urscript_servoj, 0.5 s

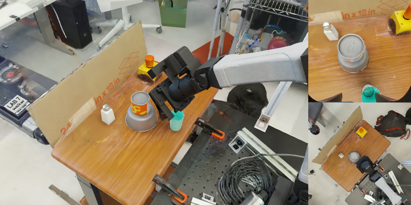R joints -5 105 70 -18 0 0, 431 -35 103, 59 -4 -81, -8 -100 0, 69. Camera 166 420 706, 40 -55 -73, -81 -59 1
servoj([-0.0829, 1.8374, 1.2175, -0.3179, -0.0044, -0.0042])
rq_move(17)

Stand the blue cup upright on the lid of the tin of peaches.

servoj([-0.1243, 1.6326, 1.0076, -0.2682, 0.0028, 0.0012])
rq_move(18)
